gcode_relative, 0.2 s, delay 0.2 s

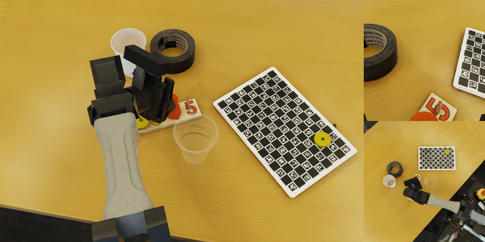R 588 74 67, 67 -54 -52, -57 -82 12, 33. Camera 142 6 755, 50 4 -86, 6 -100 -1

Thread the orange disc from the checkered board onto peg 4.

G91 G1 X0.3 Y0.1 Z-0.2 A0.0 B0.0 C0.0 S0.0
